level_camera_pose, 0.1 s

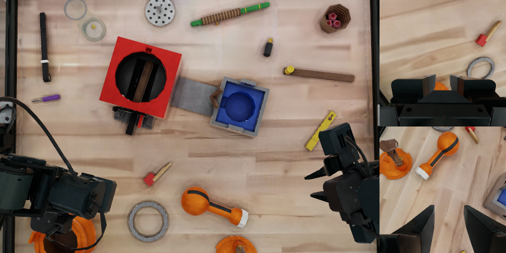R 218 656 -79, -57 80 -19, -31 0 95, 28. L -227 743 -93, 11 98 -18, 97 -15 -21, 23. Camera 865, -1 100 4, 100 1 0
R555664230443580481469500595028 L443686227511598482597485479023

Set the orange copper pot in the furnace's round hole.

R555664230443580481469500595027 L432681216497594465596493473026
